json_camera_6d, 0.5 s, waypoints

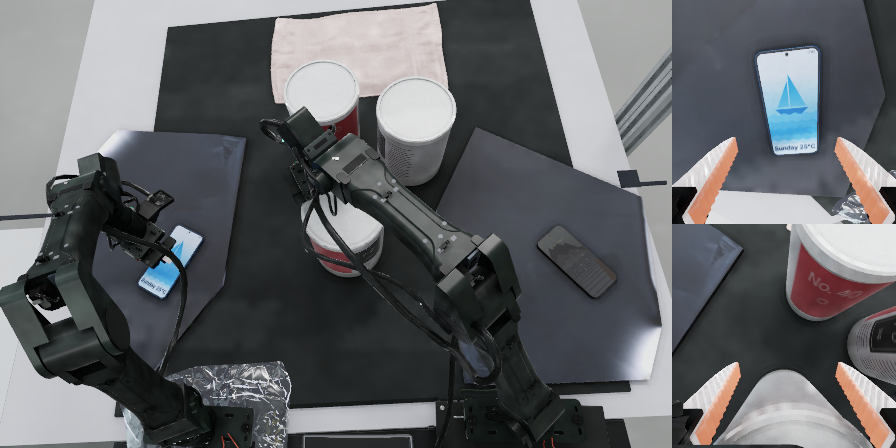R -29 -98 881, -13 -9 99, 89 -45 7, 90. L -372 46 943, 7 37 92, 83 50 -26, 90. Camera 957, -8 -37 -92
{"right": {"position": [-0.029, -0.098, 0.881], "rotation": [-0.434, -0.890, -0.138, 0.892, -0.446, 0.072], "gripper": 0.090}, "left": {"position": [-0.372, 0.046, 0.943], "rotation": [0.559, -0.782, 0.275, 0.826, 0.497, -0.264], "gripper": 0.090}}

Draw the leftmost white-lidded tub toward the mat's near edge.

{"right": {"position": [0.002, -0.020, 0.865], "rotation": [-0.459, -0.888, -0.032, 0.884, -0.460, 0.078], "gripper": 0.090}, "left": {"position": [-0.372, 0.046, 0.943], "rotation": [0.563, -0.779, 0.276, 0.823, 0.497, -0.275], "gripper": 0.090}}
